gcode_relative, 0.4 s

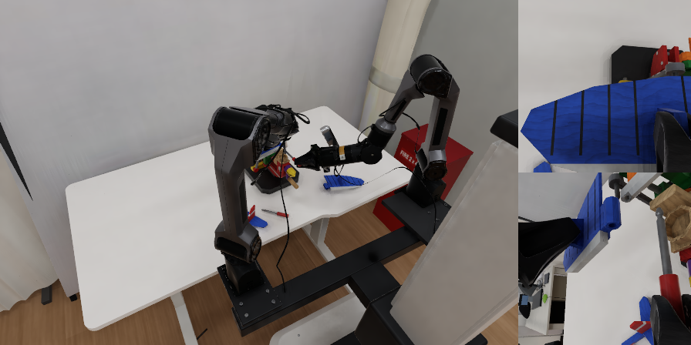R 234 -9 174, 59 70 -40, 2 -51 -86, 12. L 316 82 224, 64 -4 -76, 8 -99 12, 8. Camera -392 449 840, 66 -33 -68, -45 -89 0

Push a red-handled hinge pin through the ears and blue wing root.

T1 G91 G1 X-0.3 Y0.4 Z0.4 A0.0 B0.0 C0.0 S0.0
T2 G91 G1 X0.0 Y0.0 Z0.0 A0.0 B0.0 C0.0 S0.0
